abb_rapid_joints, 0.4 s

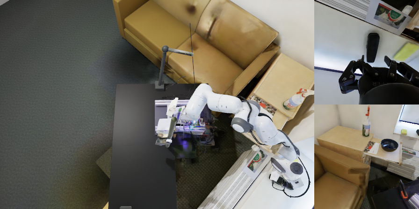R joints -32 49 -10 -83 20 148 -27, 617 -511 148, 28 -14 -95, 46 89 0, 77. Camera -291 -560 1757, 0 37 -93, 100 -1 0
MoveAbsJ [-32.0,48.6,-10.5,-82.5,19.9,148.2,-26.9], vmax, fine, tool0;
g_MoveTo 77.2;

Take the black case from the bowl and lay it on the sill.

Stop;
